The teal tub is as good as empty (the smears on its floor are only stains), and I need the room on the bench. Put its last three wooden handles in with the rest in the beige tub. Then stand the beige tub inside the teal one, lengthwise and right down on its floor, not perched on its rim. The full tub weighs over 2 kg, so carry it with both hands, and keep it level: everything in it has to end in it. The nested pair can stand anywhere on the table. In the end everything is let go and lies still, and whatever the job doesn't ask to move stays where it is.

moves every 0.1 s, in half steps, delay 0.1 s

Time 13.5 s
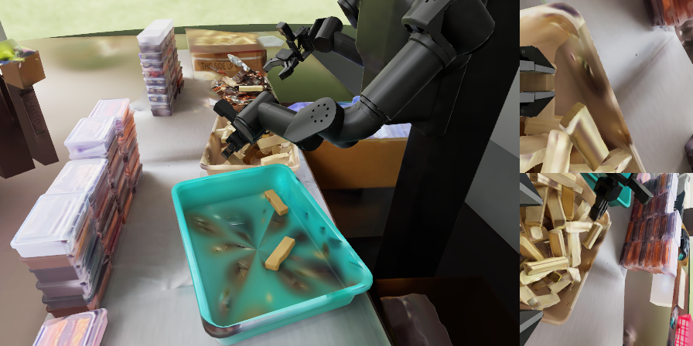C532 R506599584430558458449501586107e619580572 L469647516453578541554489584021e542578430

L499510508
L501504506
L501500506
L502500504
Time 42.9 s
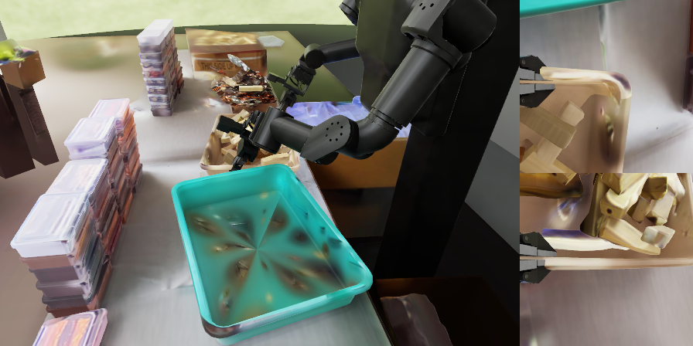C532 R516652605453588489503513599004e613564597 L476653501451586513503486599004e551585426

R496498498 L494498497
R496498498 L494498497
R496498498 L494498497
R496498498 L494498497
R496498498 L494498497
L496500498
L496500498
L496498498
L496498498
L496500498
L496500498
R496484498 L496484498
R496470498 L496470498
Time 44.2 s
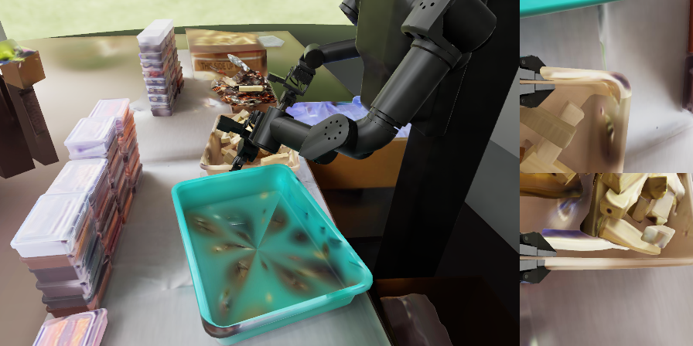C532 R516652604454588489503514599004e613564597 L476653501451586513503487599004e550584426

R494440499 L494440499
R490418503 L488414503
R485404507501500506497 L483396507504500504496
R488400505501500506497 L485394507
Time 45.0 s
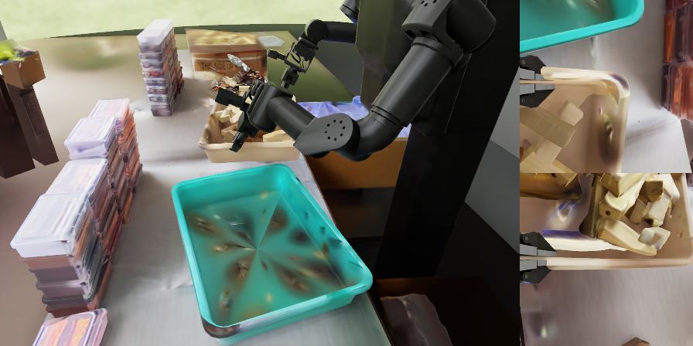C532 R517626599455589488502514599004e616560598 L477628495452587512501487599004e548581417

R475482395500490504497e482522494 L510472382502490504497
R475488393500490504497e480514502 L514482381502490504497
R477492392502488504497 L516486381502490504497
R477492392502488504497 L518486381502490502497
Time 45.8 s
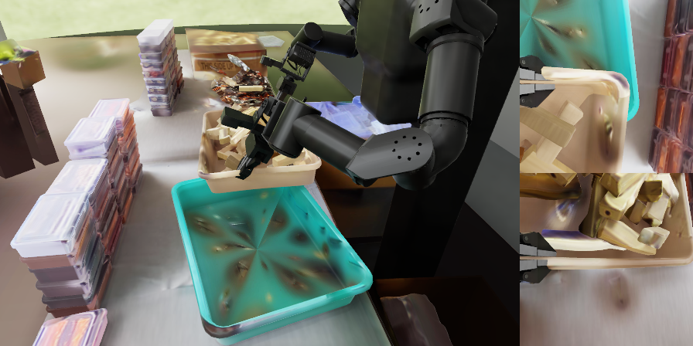C532 R510623557456588482489514598004e604570597 L485625448451587506488487598004e568573382

R478494388500488502497 L520488381502488504497
R476492385500488504497 L518486381500488504497
R476494385500488504497 L516484381500490504497
R476492383498490504497 L517484379500490504497
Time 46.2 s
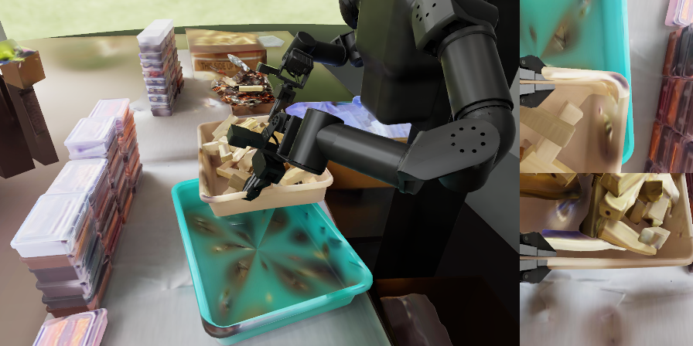C532 R507624531458588479480513597004e589579593 L491626421450587502480486597004e582562368

R476492381498490502497 L517484379500490504497
R476492381498490502497 L517484379498490504497
R474490381498490504497 L517484379498490502496e543420468
R476490381500490504497 L514486381500490502496e534416475
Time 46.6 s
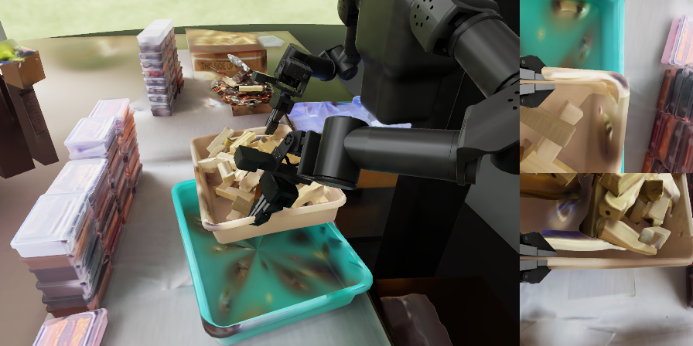C532 R504624508460588476474514595004e575588581 L496625397450587498473486595004e591546359

R476490381500490504497e426526427 L516488383500490504496
R476492383498490504497e428516428 L518488383498490502496
R479490398498490502497 L513488399498492502496
R480490412500492502497 L508488412498494502496
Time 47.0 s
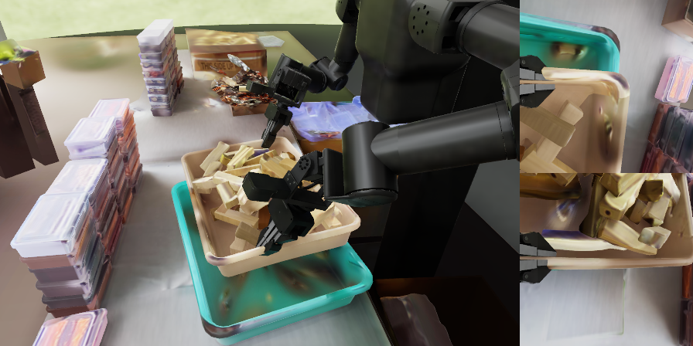C532 R502624489461588473468514594004e565592569 L500625377450587496467486593004e595532356

R483490436 L503490438
R488490453498496504497e462494481 L502490454498496504497
R490492477e472492502 L496490480
R491490491 L495490494
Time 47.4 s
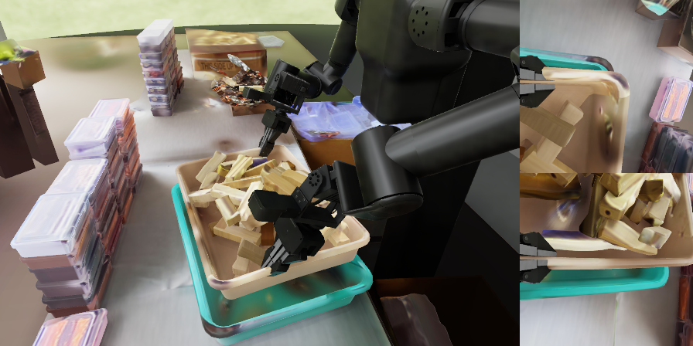C532 R500624477462588472464514592004e558593560 L502625365450586493464487592004e596524355

R492490497 L492490499
R494490497 L492490499
R492490497 L490490501
R492490497 L490490501
R494492497 L492490501
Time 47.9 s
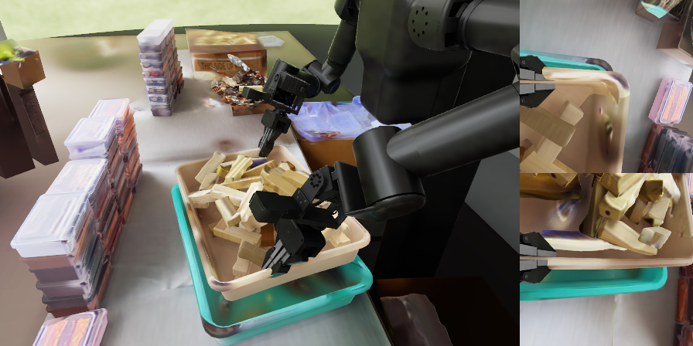C532 R500624477461588472464514592004e557593561 L502624365450586493464487592004e596523355

R496494498 L494492501
R498496500 L496494502
L496496502
hold
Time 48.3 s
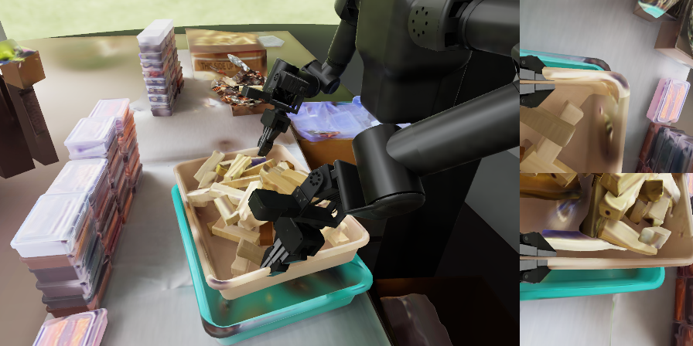C532 R499623477461587472464514592004e556592561 L501623365449586493464486592004e596523355

hold
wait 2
R500514498 L500514500
R502528498 L500528498
R506548499 L504550500
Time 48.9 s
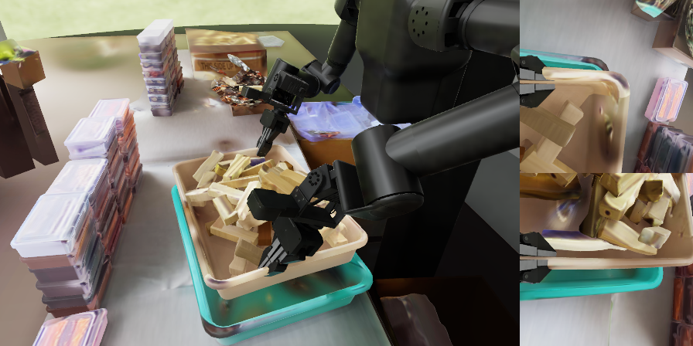C532 R498625477460587471464514592004e557593561 L500625365448585493465486593004e596526355

R506560499 L506564501
R508568501e507498513 L508572503
R508568501e507498513 L508572503
R508568503 L508574505
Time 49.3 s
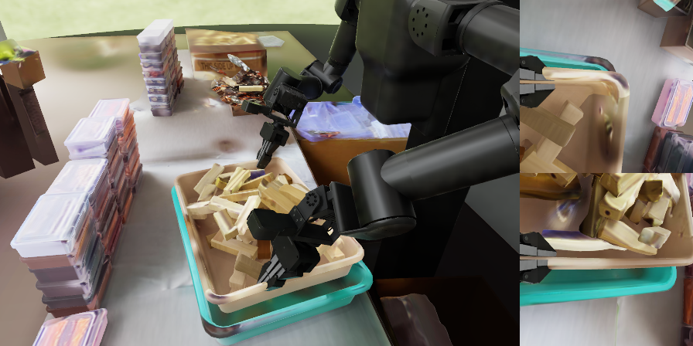C532 R498635476460587471464514592004e559593562 L500635364448585492465487593004e596536356

R508566501 L508572505
R506554501 L506556505
R506540501 L506542503
R504528500 L504530504
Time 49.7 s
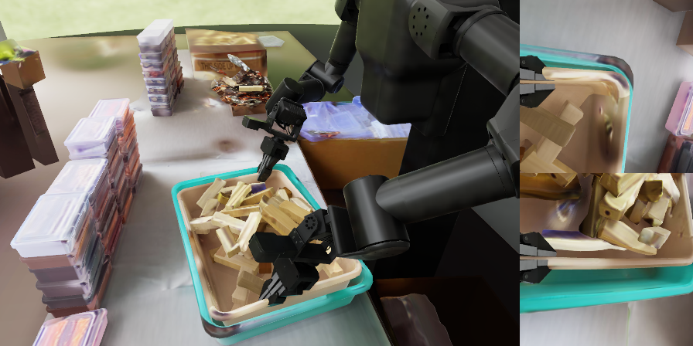C532 R499647476460587471464514592004e560593563 L501647364449585493464487592004e596547359

R506524501 L504526504
R506524501 L504524504
R506522501 L504524504
R506514501 L504516504
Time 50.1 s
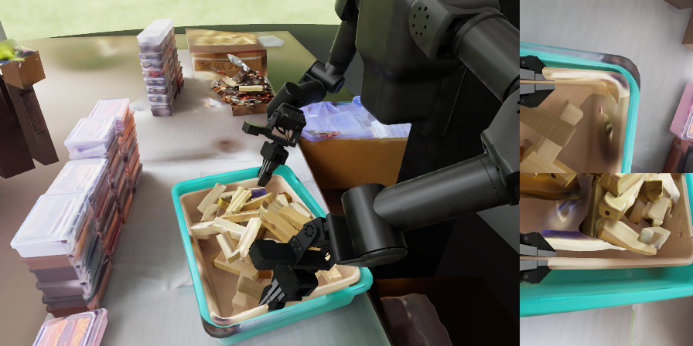C532 R498650476460587471464514592004e561593563 L500650364448585492465487593004e596550360

R506512503 L508514505
R500500500500500500497 L500500500500500500497
L500500500
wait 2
R502502500500500500514 L502502500500500500514
R502502500500500500511 L502502500500500500511
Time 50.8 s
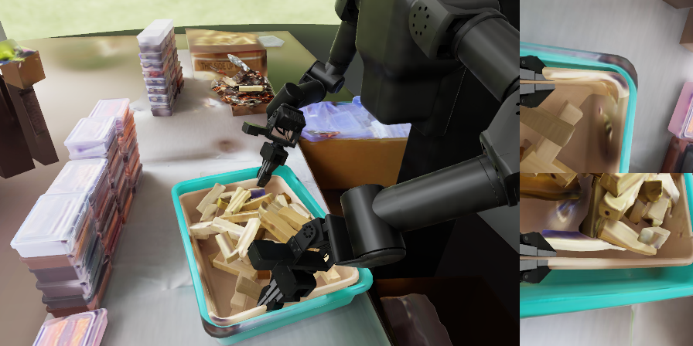C532 R498650476460587471464514592005e561593563 L499650364447585492465486593005e595550360

R504504502500500500508 L506504503500500498508
R505510506 L516514505
R505510506 L514512503
R504508504 L510510503
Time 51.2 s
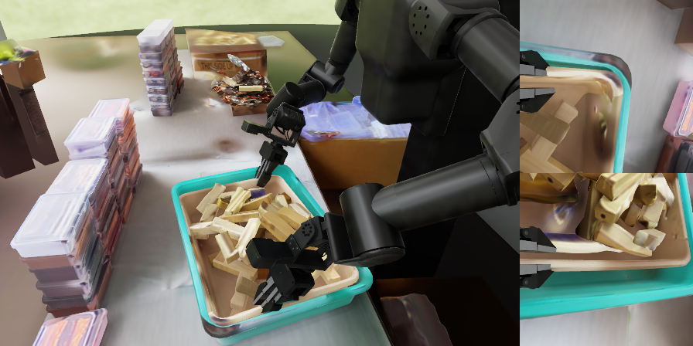C532 R498649475459586470464515592014e561593563 L499649364447584492465486593013e595550360

R504506502 L506506501
R502488504 L504488498
R499470506 L504472496
R493442509 L501442490
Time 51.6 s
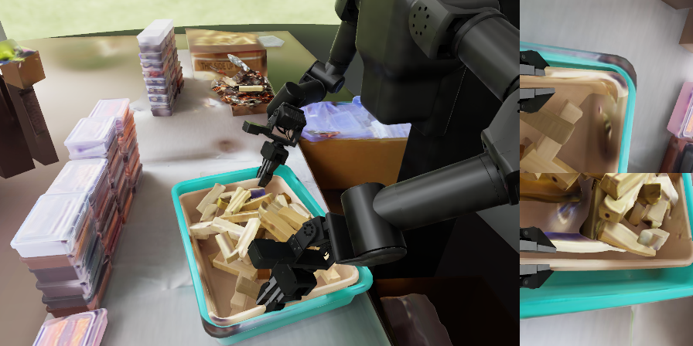C532 R499648476460587470464515592014e560593564 L500648364448585493464486592013e596546359

R491426511 L501424488
R487414511500500502522 L499412484498502502523
R485410511500500502522 L503410484498502500523
R483426509500500502525 L503428488498502500524
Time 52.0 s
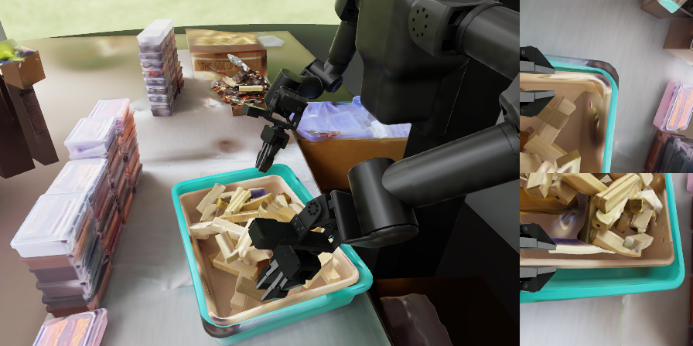C532 R499633479461587471464514592032e559592564 L501632362448585493464486592032e596534356

R488444505498502504513 L501448490498502502513
R492470501498502502507 L500476496500500500507
R496488498 L502492498
R494496499
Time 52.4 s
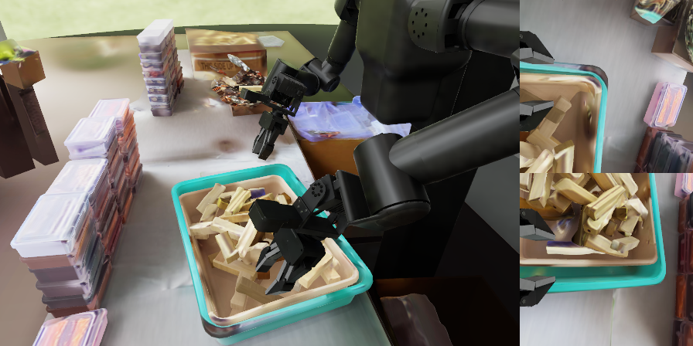C532 R498626479460587470464515592044e557592564 L501626361448585493464486592044e596524355

R496496500
R496496500
R496498500
R496498500
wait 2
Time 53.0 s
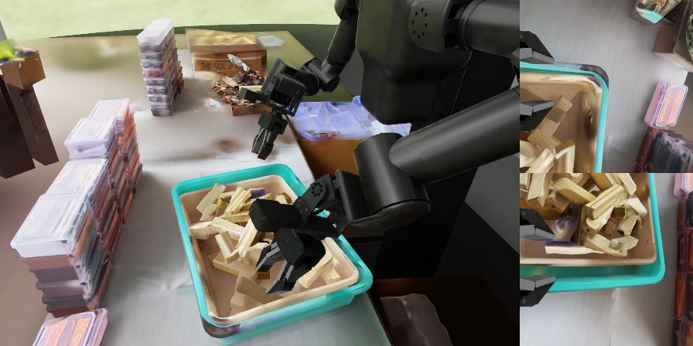C532 R497626479460587471464515592044e557592564 L501626361448585493464486592044e596524355

hold
hold
hold
hold
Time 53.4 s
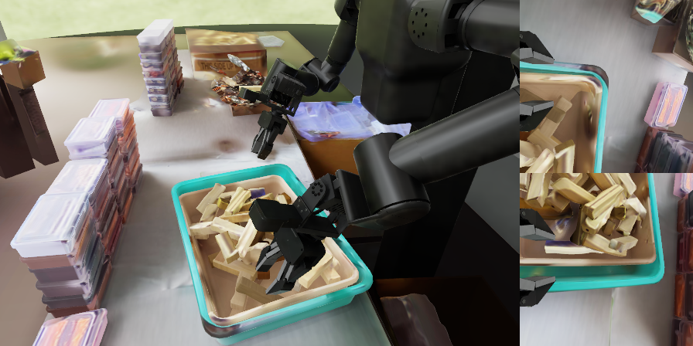C532 R497626479460587471464515592044e557592564 L501625361448585493464486592044e596524355

hold
hold
hold
hold
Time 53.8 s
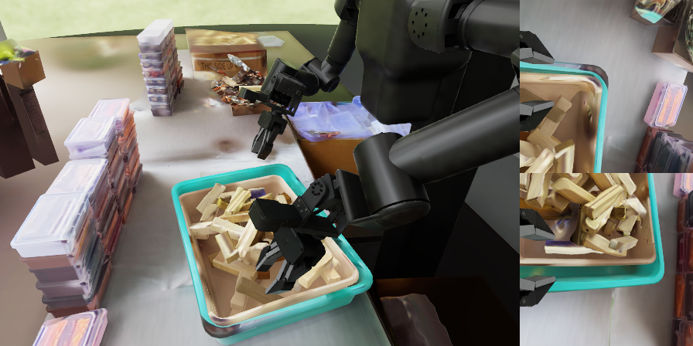C532 R497626479460587471464515592044e557592564 L501625361448585493464486592044e596524355

hold
hold
hold
hold
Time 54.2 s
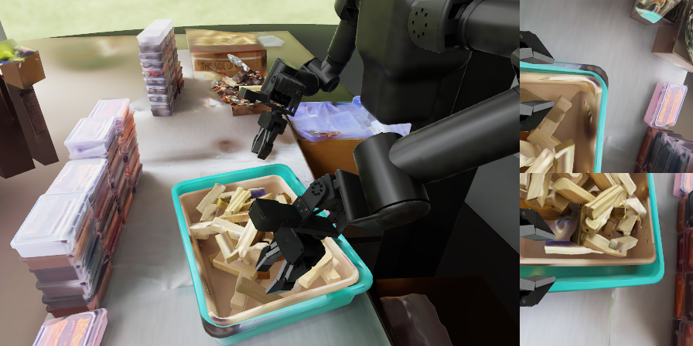C532 R497626479460587471464515592044e557592564 L501625361448585493464486592044e596524355

done
